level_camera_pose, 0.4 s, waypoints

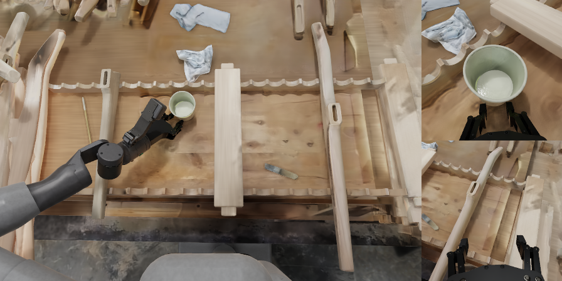R 436 563 84, -28 59 76, 94 -1 35, 72. L -149 803 304, 52 57 63, 77 0 -63, 31. Camera 824, -5 96 28, 100 5 0
R609641271472559576594499535072 L463701326552557563577500437031

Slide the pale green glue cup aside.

L466701331552557563577499437030
